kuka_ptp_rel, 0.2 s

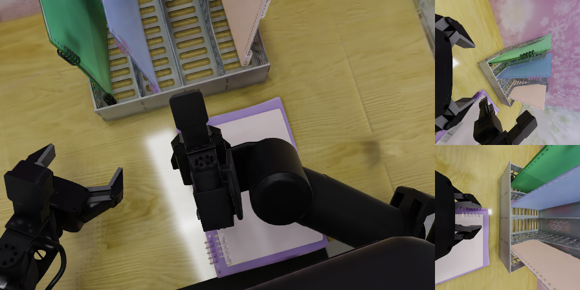R joints -6 -13 48 -114 -68 40 -81, 332 14 71, 56 -1 -83, -1 -100 0, 43. L joints 37 35 6 -143 22 39 -14, 332 182 157, 70 -48 -53, -57 -82 -1, 106. Camera 154 27 839, 20 -6 -98, -28 -96 0

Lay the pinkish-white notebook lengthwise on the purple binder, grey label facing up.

R: PTP_REL {A1 2.36, A2 -3.94, A3 -1.15, A4 -8.32, A5 -1.66, A6 0.99, A7 -3.07}
R: GRIP(79.3)
L: GRIP(106.6)
